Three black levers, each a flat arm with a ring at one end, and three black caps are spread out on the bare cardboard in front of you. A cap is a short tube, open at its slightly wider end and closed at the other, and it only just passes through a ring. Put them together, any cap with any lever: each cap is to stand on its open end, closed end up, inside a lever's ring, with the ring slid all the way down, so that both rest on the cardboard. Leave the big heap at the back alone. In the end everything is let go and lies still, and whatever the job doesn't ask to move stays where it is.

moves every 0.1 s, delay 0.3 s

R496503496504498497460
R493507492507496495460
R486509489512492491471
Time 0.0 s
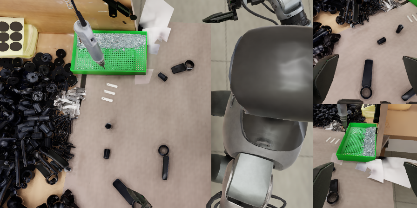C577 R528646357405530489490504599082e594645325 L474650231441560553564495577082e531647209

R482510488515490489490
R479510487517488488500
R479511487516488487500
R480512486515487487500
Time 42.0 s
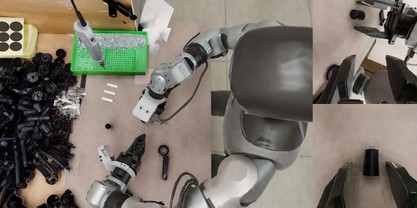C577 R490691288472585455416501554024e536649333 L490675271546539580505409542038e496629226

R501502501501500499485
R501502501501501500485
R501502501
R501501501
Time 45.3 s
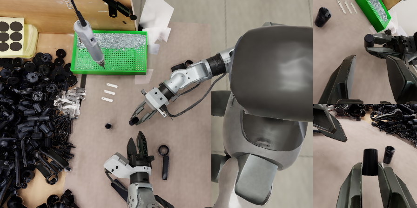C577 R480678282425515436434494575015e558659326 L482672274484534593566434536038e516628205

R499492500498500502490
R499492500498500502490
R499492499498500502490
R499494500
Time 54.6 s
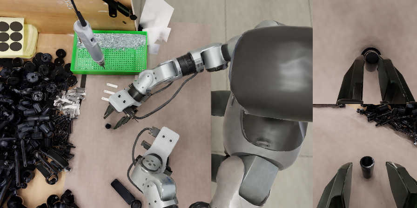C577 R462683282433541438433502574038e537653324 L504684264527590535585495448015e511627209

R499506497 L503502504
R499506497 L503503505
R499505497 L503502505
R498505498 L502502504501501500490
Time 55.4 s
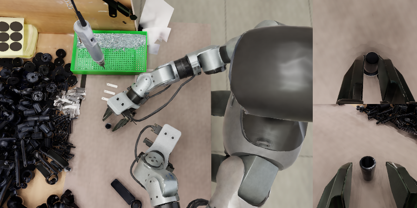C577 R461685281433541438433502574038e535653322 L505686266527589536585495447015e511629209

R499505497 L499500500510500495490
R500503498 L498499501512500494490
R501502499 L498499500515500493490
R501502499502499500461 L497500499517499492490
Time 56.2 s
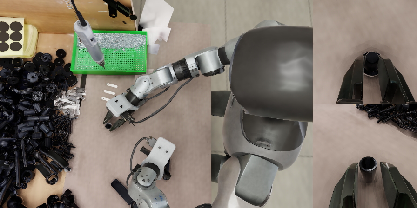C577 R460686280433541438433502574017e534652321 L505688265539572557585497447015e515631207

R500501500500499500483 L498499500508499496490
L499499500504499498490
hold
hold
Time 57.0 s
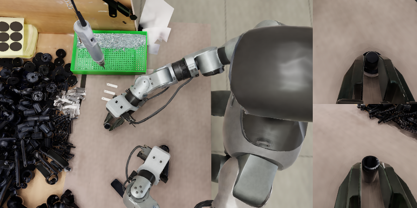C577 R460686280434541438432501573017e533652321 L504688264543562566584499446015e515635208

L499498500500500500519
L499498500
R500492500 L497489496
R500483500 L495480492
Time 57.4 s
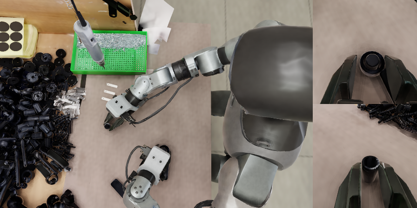C577 R460686280434541438432501573017e533652321 L504688264543562566585498447038e515634208

R510476508495501501490 L495474504503504505500
R519475518489503501490 L498473518505507509500
R517480517489503501490 L499480519505507509500
R517477514488502502490 L499482519504508510500
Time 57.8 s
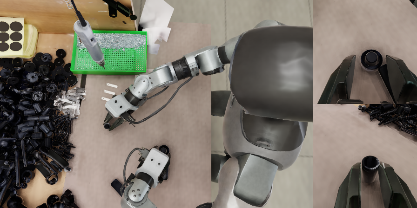C577 R461683280434542437432502573017e536653323 L503683263542562566584499446038e515631207

R521479519488502502490 L499482522504508511500
R523481522488502501490 L499482524504509512500
R523479522487501501490 L500483525504509512500
R525480523486501500490 L500483527505510513500
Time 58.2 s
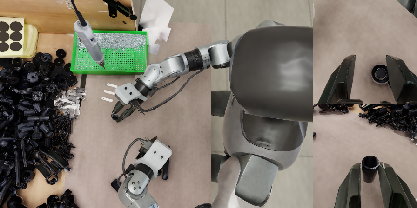C577 R469679288432535435435512575017e545655329 L503675271542563566578513439038e513630208

R521482521488501501490 L500486523504508512500
R521482522487501500490 L500487524504509513500
R522482526485501500490 L500486527504510515500
R517486521489501500490 L500489521503508512500
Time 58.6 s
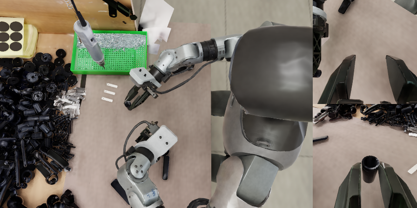C577 R478675295432527432436523573017e555656333 L503669280540564565568527432038e510631211

R515484521489501499490 L501492519502508512500
R518485524487501497490 L501491522504510514500e489511517
R520487528485501495490e518495505 L502489527505513517500e486512522
R518487526485501495490e514495505 L500490526505513519500
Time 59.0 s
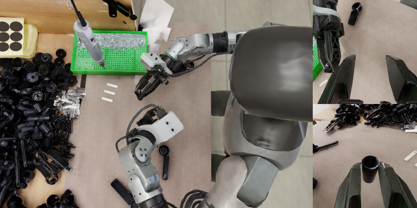C577 R485671302432518429437534569017e563654336 L503665288537567565556539427038e505633216

R516488525486500493490 L498491524505512520500
R515491524486500491490 L500494521504513519500
R513491522486500491490 L501495520504514519500
R512493520487500490490 L500496519504513519500
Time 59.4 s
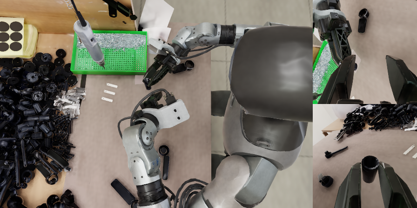C577 R492667310433511426440550562017e567652339 L504660298533569564535554424038e501636223

R510493518488500489490 L499497517504513518500
R509494517488500488490 L499497516504513518500
R508493515488500488490 L499497515504514519500
R507494514489500487490 L499498514504514519500
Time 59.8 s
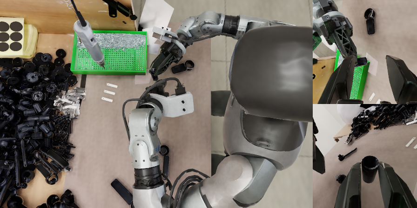C577 R496665316436508424446566553017e568650342 L504659305529572563510563423038e497636230

R506494513490500486490 L499498513505514519500
R506494512490500486490 L499498512505514519500
R505495511490501485490 L499498511505515519500
R505495510491501484490 L499498511504515519500
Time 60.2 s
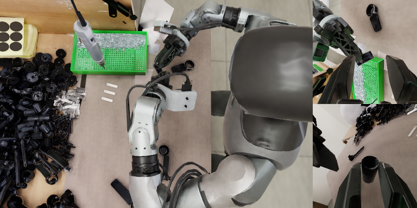C577 R498664320438508422457580542017e567647345 L505658310524574563484567427038e495635235

R504495510492501483490 L499498510504515518500
R504495509493501484490 L499498509504515517500
R503496507495502489490 L499499506503510512500
R503497507495502489490 L499499506503509512500e499500509
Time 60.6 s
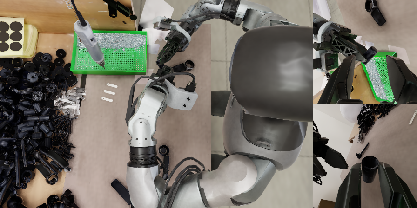C577 R500663322441512420473590533017e566644348 L505657313520575563458564436038e493634239

R502496507495502488490 L500498507503511513500
R501496507496502489490 L498497507503510512500
R502496507496502487490 L497496506503510513500
R502496507496503485490 L498497507504511514500
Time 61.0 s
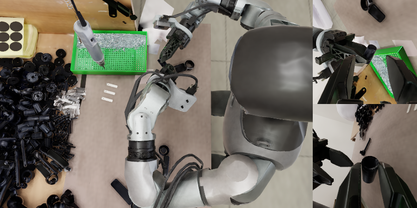C577 R501663323443516419488595527017e564643350 L506658315518576563441559445038e493633242

R502495507496503488490 L499497506503510512500
R502495505497502494490 L499499504502506507500
R501495505e502493505 L499498502501502504500
R499495505e502493505 L499498502
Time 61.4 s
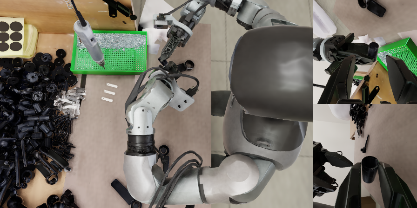C577 R502663324445522419504597523017e562641351 L505657317515576563427552455038e492632244

R498496504 L499497502
R498497503 L499498502
R499497504 L499498502
R499497504 L499498501
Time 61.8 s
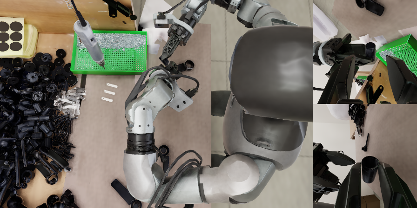C577 R502663324446522419506597522017e562640352 L505657317514576563426551456038e492631245

R499498503
hold
hold
hold
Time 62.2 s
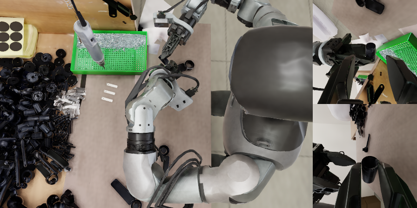C577 R502662325445522419506597522017e562640352 L505657317514576564425550457038e492631245

hold
L499505506501498499500
L499509511502496498500
L497512513502495498500
L497510509501496499500
L498509507
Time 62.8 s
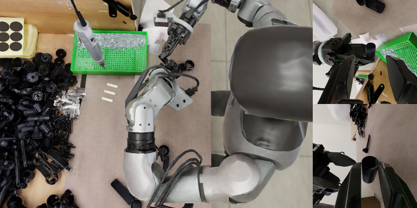C577 R502662325445521420506597522017e562640352 L505658319513575565426551456038e492632246

L500508506
L500508505
L500508504
L501508504
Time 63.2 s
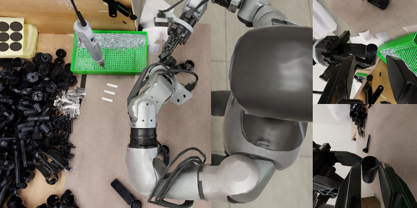C577 R502662325445521420506597522017e562640352 L505660322512574566428552455038e493634248

L501507504
L501507504
L500506502
L501504501
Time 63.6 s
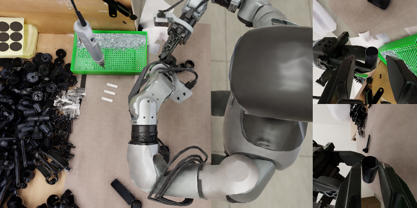C577 R502662325445521420506597522017e562640352 L505662324512574566428552455038e494635249

L501503500
L501503500500500500461
L501503500500500500461
L501502500500500500476
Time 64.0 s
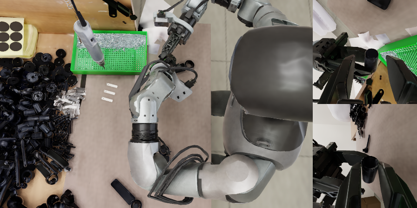C577 R502662325445521420506597522017e562640352 L505663325511574566428552454038e494636250

L501502499500500500486
L501502499500500500486
L501501499500501500486
hold
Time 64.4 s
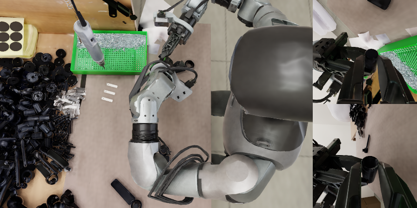C577 R502662325445522420506597522017e562640352 L505663325511574567428552454015e494636250

hold
hold
hold
R500499500500500500522
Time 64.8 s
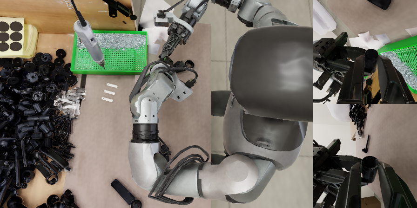C577 R502662325445522420506597522017e562640352 L505663325511574567428552454015e494636250

R500499500500500500522
R507497510500500500518 L501498495
R513495519 L502494491
R514497521 L507497492497496493490
R511498516e505481509 L510500497495494487490
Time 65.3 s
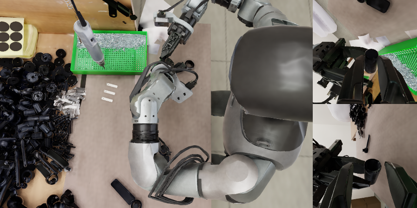C577 R502661326444520419505598521038e562638353 L505664324512574566427551455015e494636249

R508498512e503482508 L510505501492491483490
R507498511 L510508502490490482490
R506496508 L509509503489489482490
R505497509 L509509503489489481490
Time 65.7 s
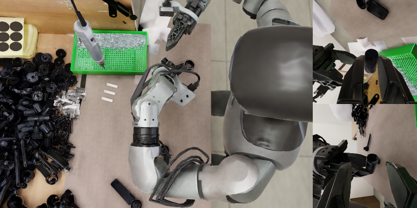C577 R506658333445522420505597524038e564633355 L508664321516577562436556448015e494637249

R504498509 L509510504488488482490
R504499509 L508510504488488482490
R504499508 L507510504487488483490
R504499507 L507510504487487483490
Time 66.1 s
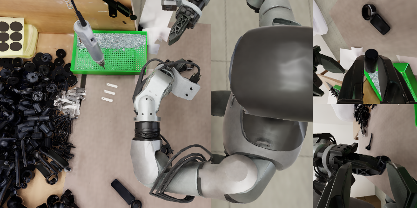C577 R507656335444520419504598521038e564629357 L510668322525580554455559433015e495638252

R503499506 L507509504487487484490
R503500506e499490503 L507509504487487485490
R503501505e499490503 L506508503487486485490
R502500505 L506508503487486486490
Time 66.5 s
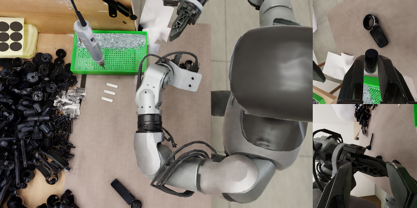C577 R508654337444520419504598521038e564627357 L513671324534582546477555419015e497640256

R501499503 L505507503487485486490
R501499504 L505506503487485487490
R501500504 L505505503487484487490
R501500505 L505505503487483487490
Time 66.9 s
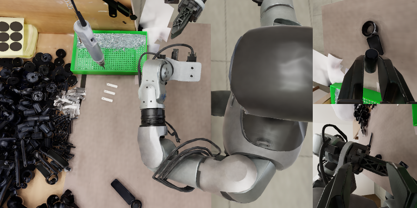C577 R509653339445521419505598522038e564625358 L515674325540583539499543410015e499642259

R502501505 L504504502488483488490
R502502505 L504504502488482489490e500497506
R502503504 L504503502488482489490e500496505
R502503504 L505504502488482490490
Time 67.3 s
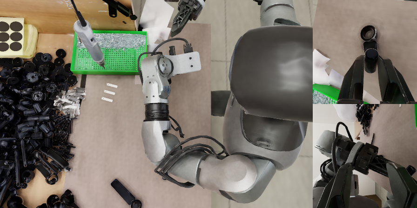C577 R509652339444519419504598521038e564624358 L516676326545582535522527406015e501642262

R502503504 L505504502489482490490
R502502504 L505504502490481491490
R502503503 L503501502494487494490
R502503503 L503499502498494497490
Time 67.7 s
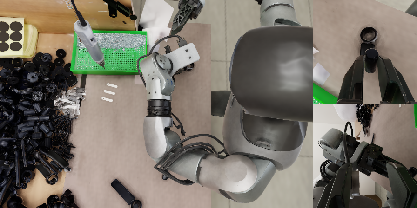C577 R509652340445519419504598521039e563624358 L517678326547582533545511411015e501642264

R502504503 L502498501
R502504503 L503498501
R501503502 L503498501
R501502501 L502498501
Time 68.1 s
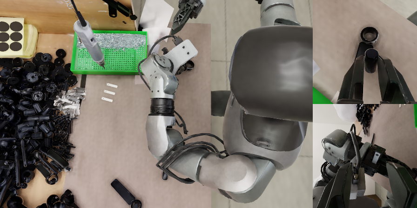C577 R509652340445520419504598521039e563623358 L518679326547581534555503416015e502643265

L501498501
hold
hold
hold
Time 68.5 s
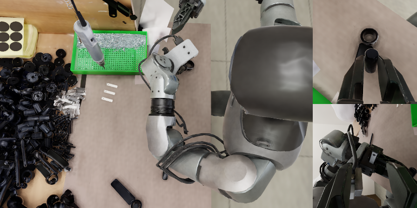C577 R509652341444521420505597522039e563623358 L518678326547581535555504417015e502643265

L503500502
L504501503
L505502504499500501490
L503503503
L503503503
L502503503
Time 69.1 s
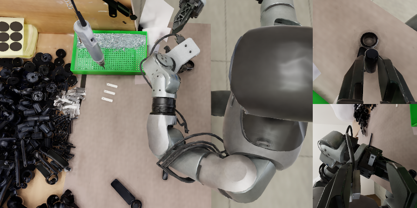C577 R509652341445522420506597522039e563623358 L520678328548580535554504416015e503643266

L503503503
L503503503498499502490
L502503503498499502490
L502504503
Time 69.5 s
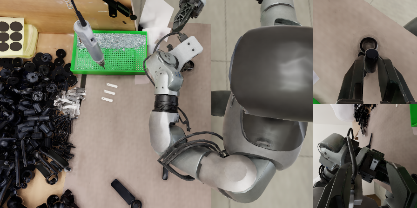C577 R509652341445522420506597522039e563623358 L522678329548580534554503416015e504643267

L502504503
L502503503
L502503503499499502490
L502503503
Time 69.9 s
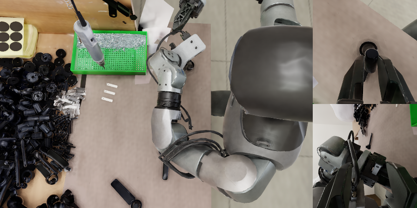C577 R509652341445522420506597522039e563623358 L524679330548581534555502416015e505643269

L502504504499500503490
L502504503499500503490
L501503502
L501504502
